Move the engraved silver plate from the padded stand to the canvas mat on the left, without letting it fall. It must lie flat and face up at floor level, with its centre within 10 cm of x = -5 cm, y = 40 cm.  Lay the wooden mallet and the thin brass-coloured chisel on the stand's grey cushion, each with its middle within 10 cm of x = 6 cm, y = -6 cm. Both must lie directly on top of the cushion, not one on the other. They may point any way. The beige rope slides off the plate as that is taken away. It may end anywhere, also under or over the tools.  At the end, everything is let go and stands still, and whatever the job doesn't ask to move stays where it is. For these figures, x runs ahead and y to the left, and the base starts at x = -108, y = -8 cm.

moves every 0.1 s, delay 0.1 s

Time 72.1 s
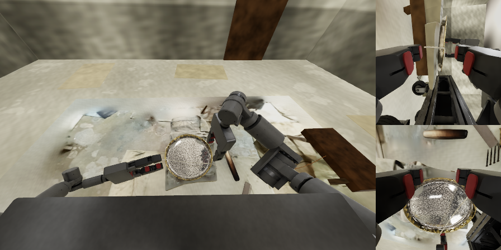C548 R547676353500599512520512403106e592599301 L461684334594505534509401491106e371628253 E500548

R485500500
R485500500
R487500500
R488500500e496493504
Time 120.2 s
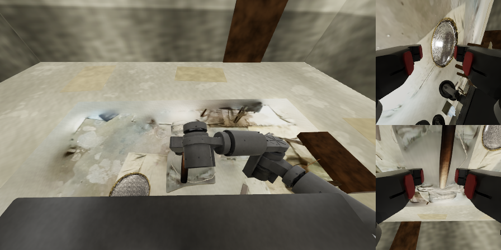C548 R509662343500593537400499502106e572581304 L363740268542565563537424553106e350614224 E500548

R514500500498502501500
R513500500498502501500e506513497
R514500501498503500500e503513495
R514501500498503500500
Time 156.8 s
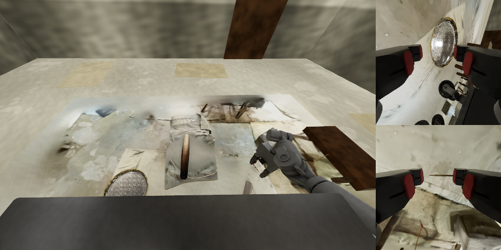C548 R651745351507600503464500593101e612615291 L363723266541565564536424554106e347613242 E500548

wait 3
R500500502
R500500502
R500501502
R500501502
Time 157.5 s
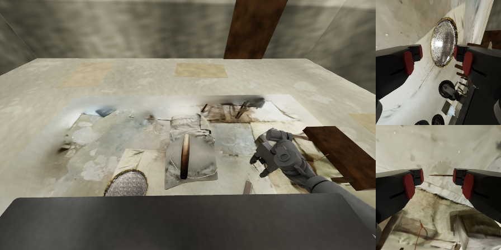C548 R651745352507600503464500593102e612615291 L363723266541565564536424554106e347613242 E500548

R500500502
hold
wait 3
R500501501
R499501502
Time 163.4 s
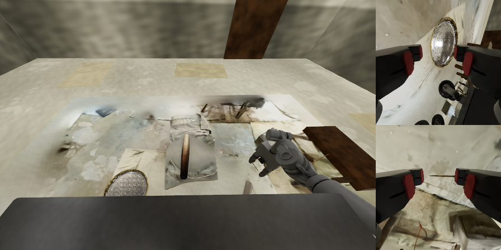C548 R651745354507600503465499594106e613614292 L363723266541565564536424554106e347613242 E500548

R500497498
R500499496
R500500497
R500501498
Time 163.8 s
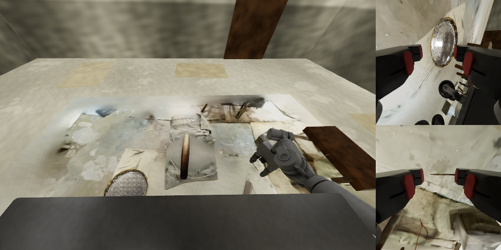C548 R652744352507600503465499594106e612615291 L363723266541565564536424554106e347613242 E500548

R500501498
hold
hold
hold
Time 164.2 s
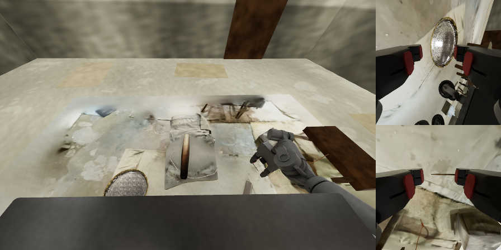C548 R652744352507600503465500594106e612615291 L363723266541565564536424554106e347613242 E500548

hold
R499502500
R499503500
R499502500
R500502500
R500503500
R500502500
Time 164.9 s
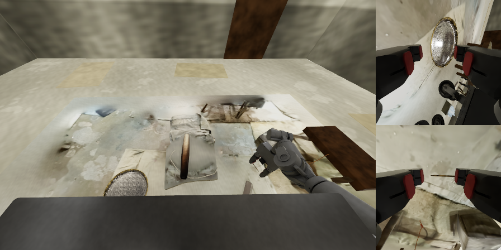C548 R651745352507600503464500593106e612615291 L363723266541565564536424554106e347613242 E500548

R501501500
R501501500
R500502500
hold
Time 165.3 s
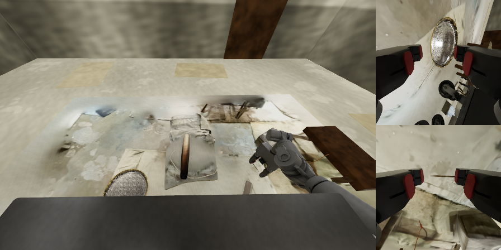C548 R651745352507600504464499593106e612615291 L363723266541565564536424554106e347613242 E500548

hold
R500501500
hold
hold
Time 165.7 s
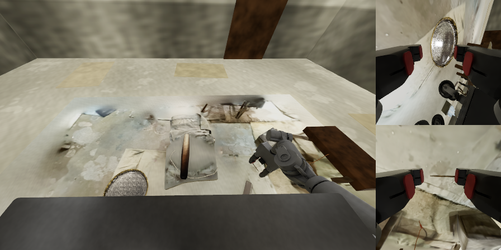C548 R651746352507600504464499593106e612615291 L363723266541565564536424554106e347613242 E500548

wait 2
R500501500
R500502500
hold
R501501500
R500501501
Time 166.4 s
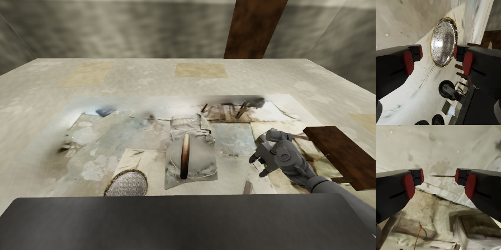C548 R651746353507600504464499593106e613615291 L363723266541565564536424554106e347613242 E500548

hold
R500501501
hold
hold
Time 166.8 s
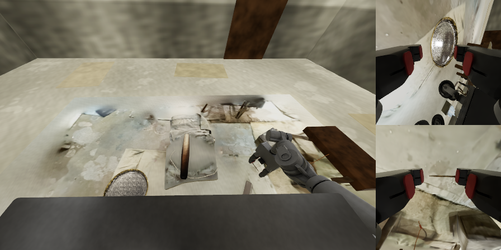C548 R651746353507600504464499593106e613614291 L363723266541565564536424554106e347613242 E500548

hold
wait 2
R500498500
R500495500498500500500
R500495498499500500500e502498502
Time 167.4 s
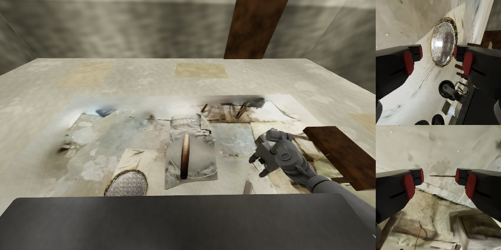C548 R651746352507600502464501593106e613614291 L363723266541565564536424554106e347613242 E500548

R501494498
R500498495
R500500496501500501500
R501500497
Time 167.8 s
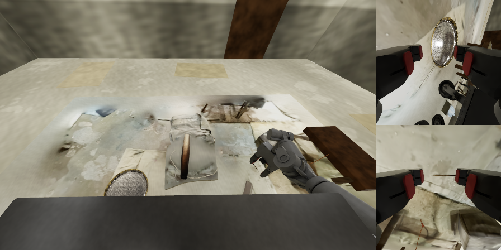C548 R652744351507600503465499594106e612615290 L363723266541565564536424554106e347613242 E500548

R501501497
R500502496
R500502498
R500502500
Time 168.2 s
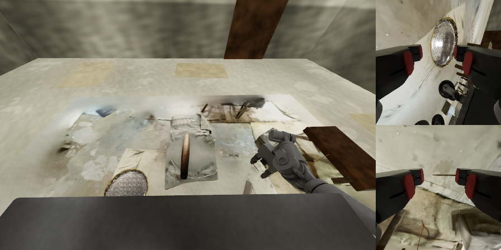C548 R652744350507600503465499594106e612617289 L363723266541565564536424554106e347613242 E500548

R500502500
R499503500
hold
hold
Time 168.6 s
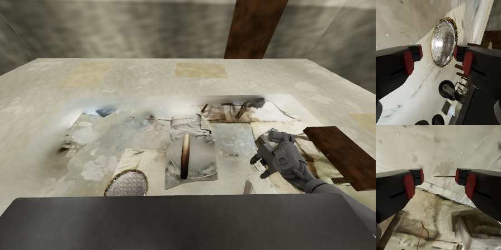C548 R651745350506600503465499594106e612617289 L363723266541565564536424554106e347613242 E500548

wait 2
R500499501
R500498502
R500499502
R499500503
R499501502
R500502500
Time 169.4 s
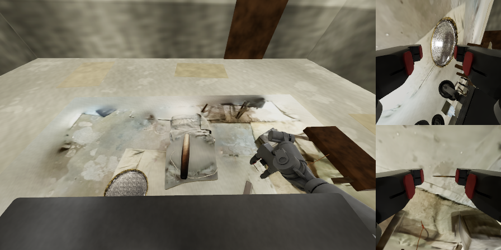C548 R651745350507600503464500593105e612616289 L363723266541565564536424554106e347613242 E500548

hold
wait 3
R500498501
R500496501
R500496501
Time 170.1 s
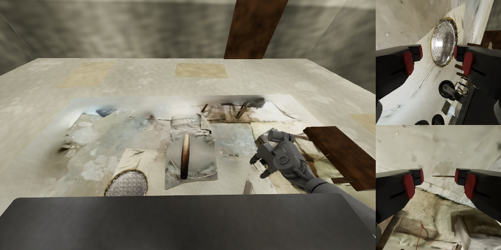C548 R652745351507600504465499594106e612616289 L363723266541565564536424554106e347613242 E500548

R499497502
R498500502
R499501502
R500502501
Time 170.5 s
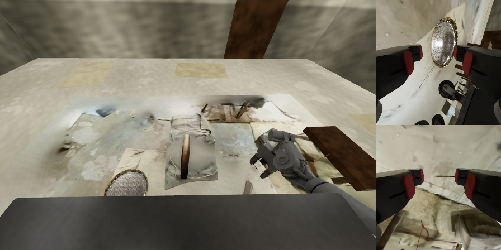C548 R651745350506600503464500593106e612616290 L363723266541565564536424554106e347613242 E500548

R500503501
R500502500
R500502500
hold
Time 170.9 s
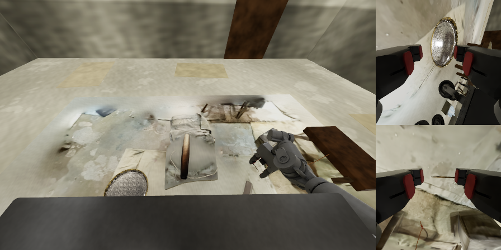C548 R651745351506600503464499593105e613616290 L363723266541565564536424554106e347613242 E500548

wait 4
R500501500
R500502501
R500502501
hold
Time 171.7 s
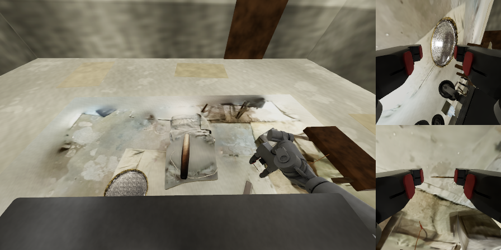C548 R651745352506600504464499593103e613615290 L363723266541565564536424554106e347613242 E500548

R500501500
R500500502
R500501502
R499501502
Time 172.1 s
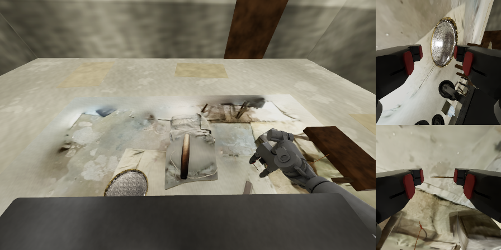C548 R651745352506600503464499593104e613615291 L363723266541565564536424554106e347613243 E500548

R498501501
R498499503
R499500503
R499501503
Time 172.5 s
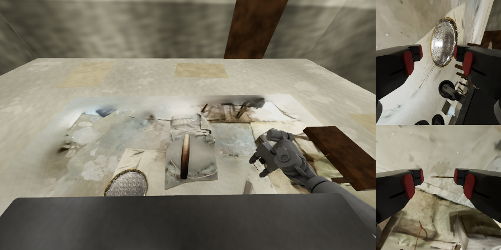C548 R651745352507600503465499593104e613614291 L363723266541565564536424554106e347613243 E500548

R499500504
R499500503
R499500503
R499501503
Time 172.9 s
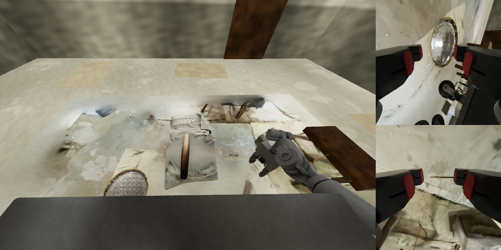C548 R650745354507600503465499594103e614613292 L363723266541565564536424554106e347613242 E500548

R499500503
R500500504
R499500503
R500500502
